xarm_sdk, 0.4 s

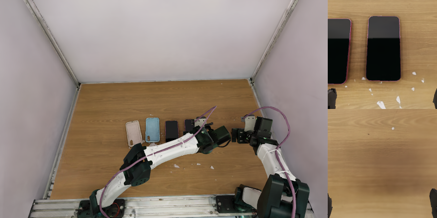R 309 -366 96, 63 1 -77, 0 -100 -1, 88. L 283 -135 131, 63 1 -77, 0 -100 0, 87. Camera -123 17 952, 57 0 -82, -3 -100 -2
right.set_servo_cartesian([308.9, -366.0, 95.5, -179.2, -39.3, -0.3])
right.set_gripper_position(838)
left.set_servo_cartesian([282.7, -135.3, 131.1, -179.7, -39.2, 0.1])
left.set_gripper_position(835)

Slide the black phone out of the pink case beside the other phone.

right.set_servo_cartesian([309.0, -366.1, 95.8, -179.3, -39.4, -0.2])
right.set_gripper_position(850)
left.set_servo_cartesian([282.8, -135.1, 122.9, -178.3, -38.6, -0.9])
left.set_gripper_position(850)
